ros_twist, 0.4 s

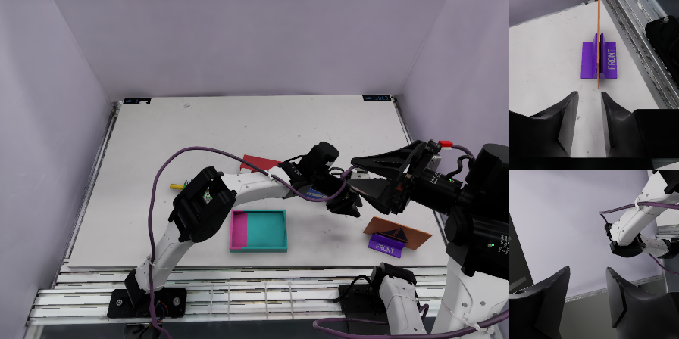R 119 -164 441, 64 75 -17, -26 0 -97, 44. L 213 -268 115, -34 -88 -34, -93 36 -2, 30. Camera -172 7 881, 56 1 -83, -2 -100 -2

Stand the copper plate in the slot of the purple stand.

right_twist: {linear: {x: 0.000, y: 0.000, z: 0.000}, angular: {x: 0.00, y: 0.00, z: 0.00}}
right_gripper: {position: 0.044}
left_twist: {linear: {x: 0.011, y: 0.025, z: 0.004}, angular: {x: 0.01, y: 0.01, z: 0.01}}
left_gripper: {position: 0.030}
